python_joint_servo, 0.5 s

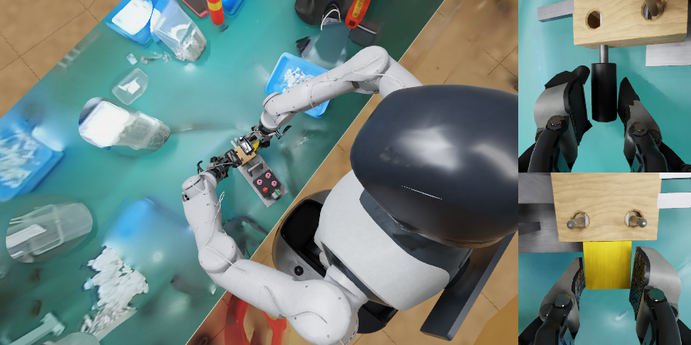R joints -10 -62 -22 -73 -23 -19 31, 445 -66 43, 11 40 -91, 97 -25 0, 39. L joints 23 -73 14 -40 80 -24 28, 496 64 26, 17 -68 -72, -88 22 -42, 22. Camera 215 203 1179, 12 -16 -98, -77 -63 1
right.servo_j([-0.183, -1.085, -0.383, -1.266, -0.403, -0.332, 0.537])
right.gripper.move(0.039)
left.servo_j([0.403, -1.267, 0.247, -0.690, 1.404, -0.427, 0.491])
left.gripper.move(0.022)

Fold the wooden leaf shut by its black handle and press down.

right.servo_j([-0.172, -1.061, -0.383, -1.294, -0.405, -0.333, 0.537])
right.gripper.move(0.054)
left.gripper.move(0.009)
